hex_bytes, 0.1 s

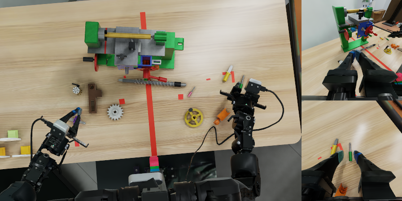R 331 1426 173, 17 70 69, 94 9 -32, 27. L -224 1243 73, 49 26 83, 86 0 -51, 0. Camera 1470, 0 100 8, 100 0 0

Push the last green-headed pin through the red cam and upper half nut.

800800800800800800B46800800800800800800FFF
